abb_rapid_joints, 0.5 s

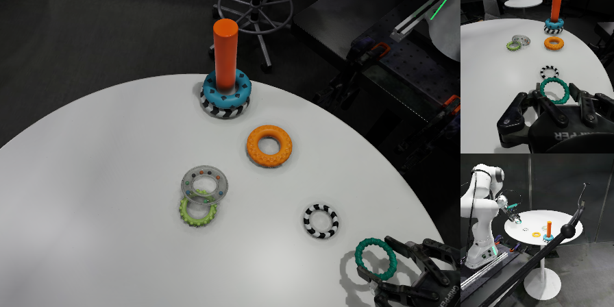R joints 32 45 4 -99 -46 101 -25, 509 152 68, 1 -82 -57, -100 1 -3, 63. Camera 729 62 573, -30 -32 -90, -75 66 1
MoveAbsJ [32.0,44.7,3.8,-99.5,-46.1,100.6,-24.7], vmax, fine, tool0;
g_MoveTo 62.9;

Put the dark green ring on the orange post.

MoveAbsJ [27.3,35.7,2.3,-110.3,-46.3,104.5,-26.9], vmax, fine, tool0;
g_MoveTo 22.6;
